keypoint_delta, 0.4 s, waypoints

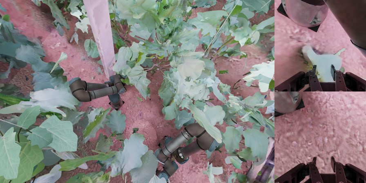R 202 1670 -171, -1 100 1, 53 2 -85, 42. L -230 1695 785, -32 95 5, -91 -32 27, 42. Camera 1758, 0 92 38, 100 0 0

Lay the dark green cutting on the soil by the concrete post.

R500500500502500496498500504 L515484495467492500542511478
